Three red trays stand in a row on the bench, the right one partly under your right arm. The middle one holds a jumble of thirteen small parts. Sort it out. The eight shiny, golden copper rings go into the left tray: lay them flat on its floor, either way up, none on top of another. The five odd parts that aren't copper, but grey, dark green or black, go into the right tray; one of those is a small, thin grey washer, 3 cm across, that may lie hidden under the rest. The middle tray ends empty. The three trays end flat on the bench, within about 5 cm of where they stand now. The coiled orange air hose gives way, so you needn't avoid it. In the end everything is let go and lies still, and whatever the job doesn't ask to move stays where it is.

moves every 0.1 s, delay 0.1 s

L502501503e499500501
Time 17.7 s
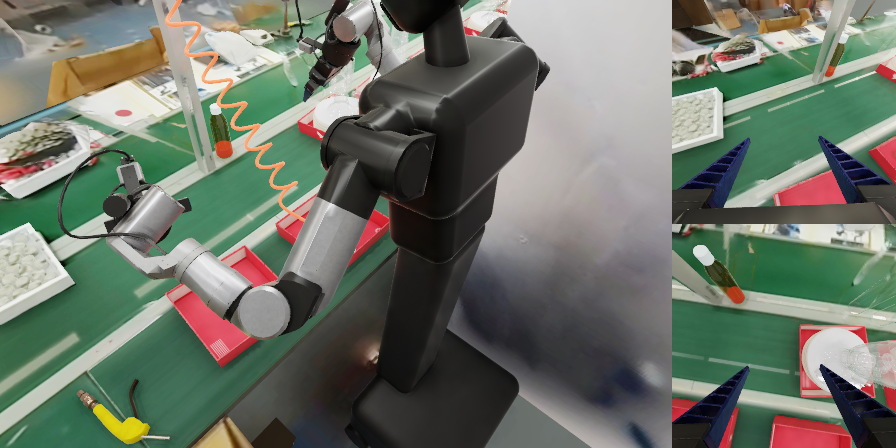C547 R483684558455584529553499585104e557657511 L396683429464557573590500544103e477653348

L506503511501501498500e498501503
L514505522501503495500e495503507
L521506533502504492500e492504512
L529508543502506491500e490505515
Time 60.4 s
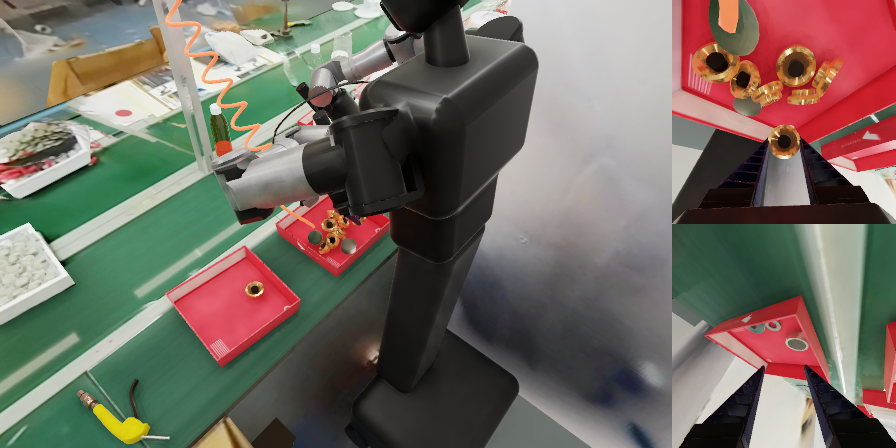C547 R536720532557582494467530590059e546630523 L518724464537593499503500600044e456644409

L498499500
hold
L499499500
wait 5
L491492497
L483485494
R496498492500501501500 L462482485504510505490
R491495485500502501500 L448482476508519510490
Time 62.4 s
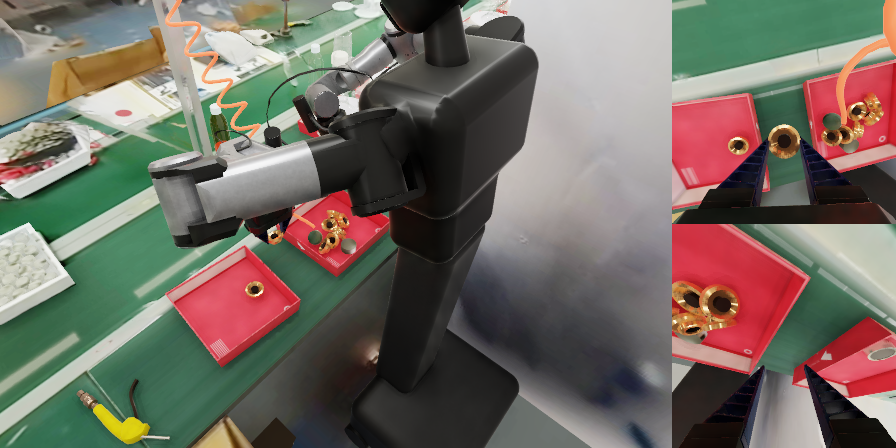C547 R521723487533593481537506593059e544626523 L457717436495597523586493550044e446617368

R484508437509527508500 L452533468507518511490
R486508437508527507500 L459542470504512507490
R486510440507523506500 L477537482501506503490
R487512442506520505500 L490529490
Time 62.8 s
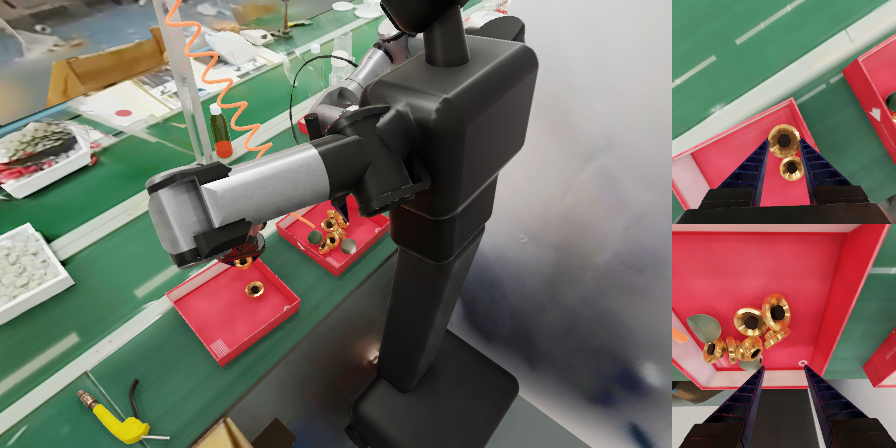C547 R513728462515598485572500570059e539628518 L440731425489594532595501531044e450615359

R491512459503511503500 L500516500
R496511475501502501500 L500508497
R496507492 L501504499501500499514
R499502497 L502503500501500499510
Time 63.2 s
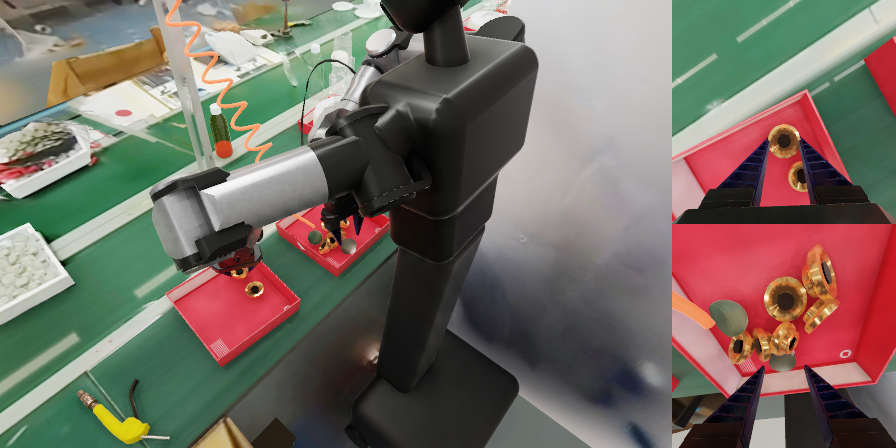C547 R511732449511599487578500562059e533631510 L440734425489594533595500531047e449618360

L501502499500500500505
L501502499
L502502499
L502502499
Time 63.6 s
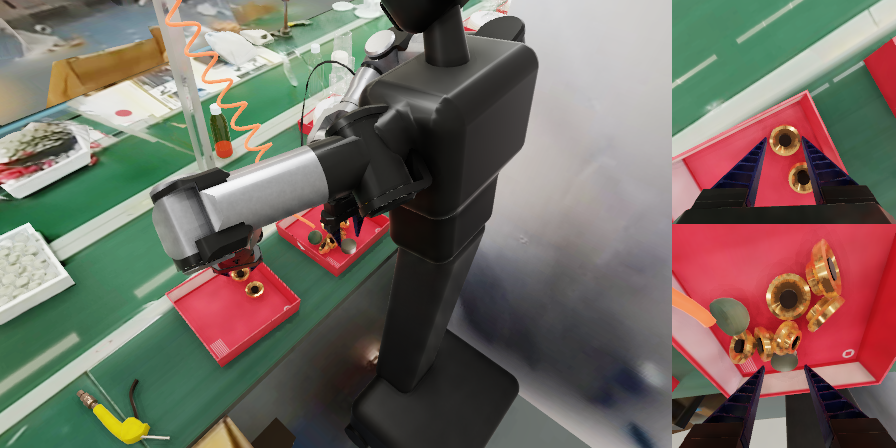C547 R510732449511599487578500562059e533632509 L440735425489594533595500531053e450618360

hold
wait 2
R500502499
R501504499
R501505498
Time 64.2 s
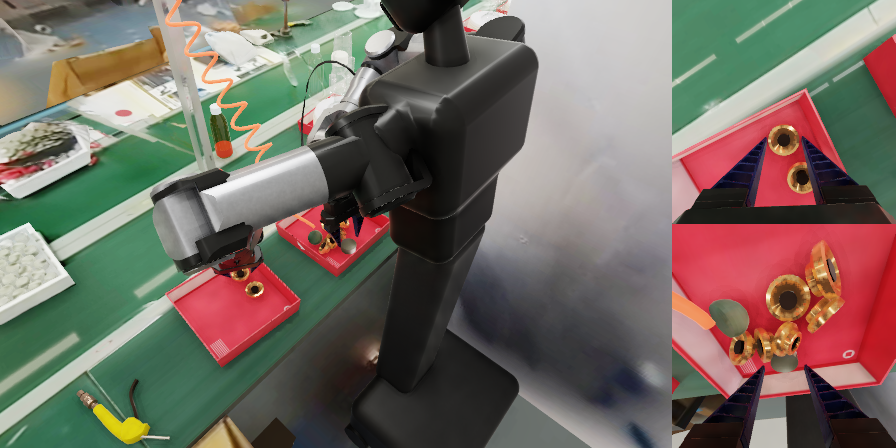C547 R511733449511599487579500562059e533632509 L440735425489594533595500531053e450619360

R501505498
R501505498
R500504499
R500504499
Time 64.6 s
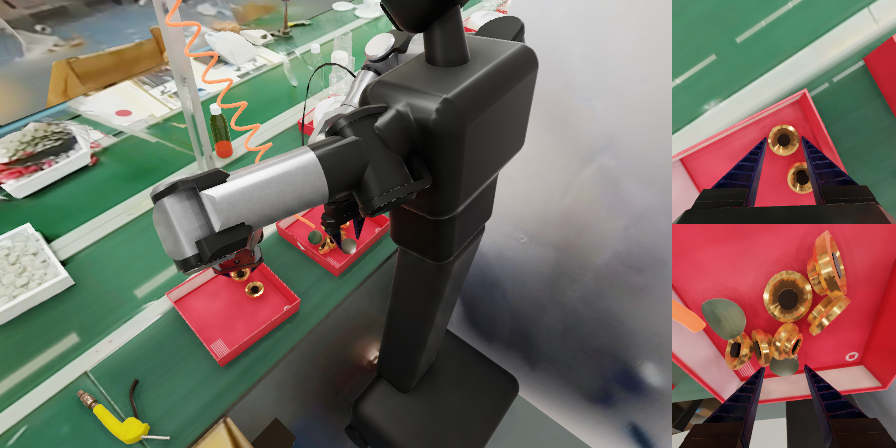C547 R511735449511599487579500562059e533634508 L440735425489594533595500531053e450619360

R500504499e504508500
R501505498e504509500
R500504497
R500504497
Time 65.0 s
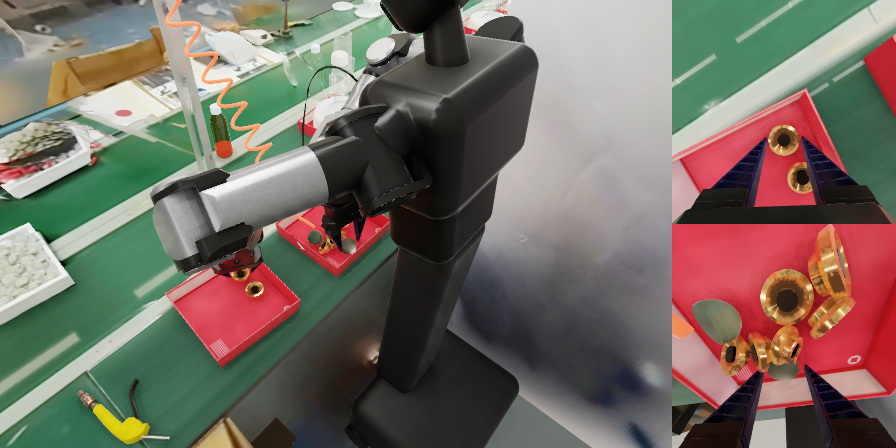C547 R511737449511599487579499562059e534636508 L440735425489594533595500531053e450619360

R500503498
R500502499500500500472
R499501500500500500472
R500500499500500500484
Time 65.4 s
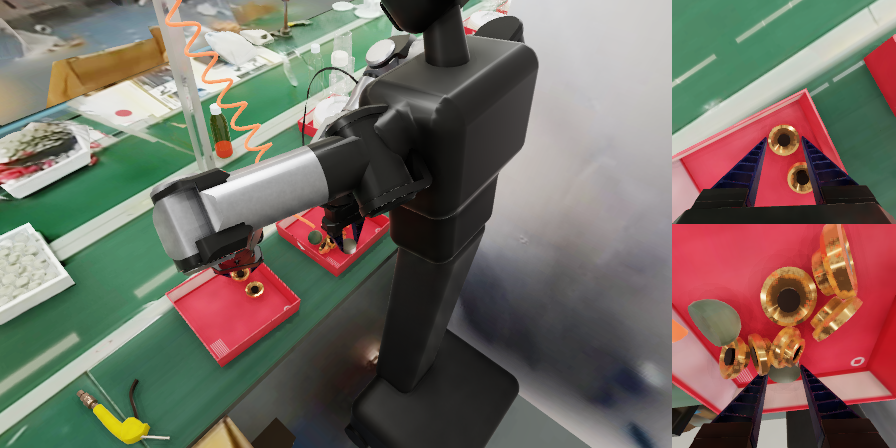C547 R511738449511599487579499562042e534637508 L440735425489594533595500531053e450619360

R500500498500500500490
R500500498499500500490
R500500499500500500490
hold
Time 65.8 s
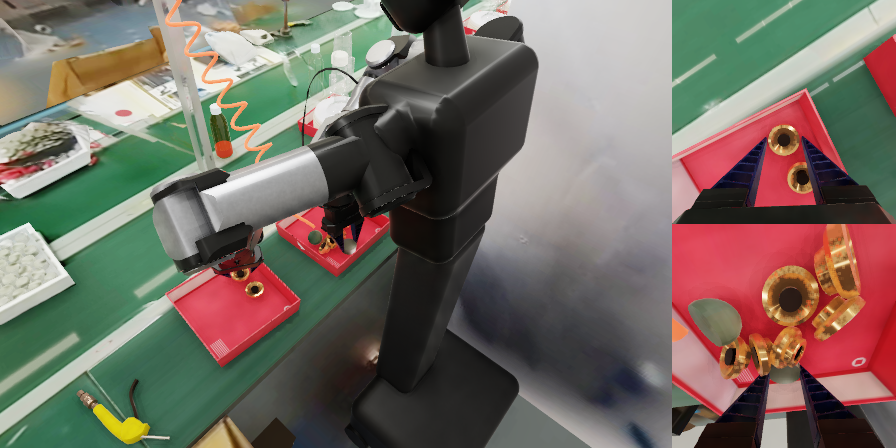C547 R511738448511598487579500562042e534636508 L440735425489594533595500531053e450619360

R500488500
R500476500
R498470499
R499470499
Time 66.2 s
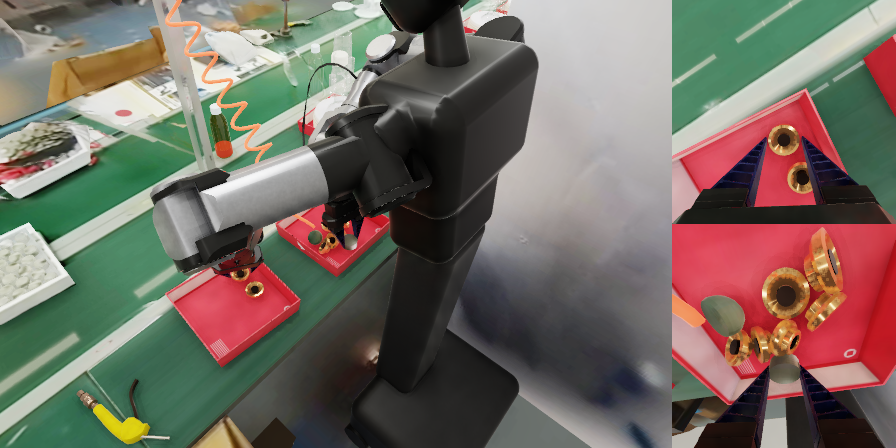C547 R511730449511599487579499561042e533633509 L440735425489594533595500531053e450619360

R499482499
R499494499
hold
hold
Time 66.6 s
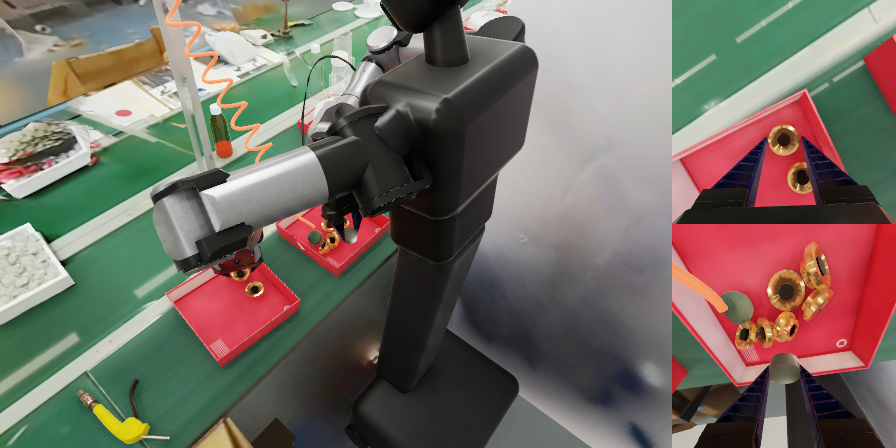C547 R511726449511599487579499562042e534629512 L440735425489594533595500531053e450618360

R505496510501502500490
R510494520502505499490
R520491540510519493490 L501489501
R530488555518533488490 L502479501
R531489559522539486490 L513464509498504501500
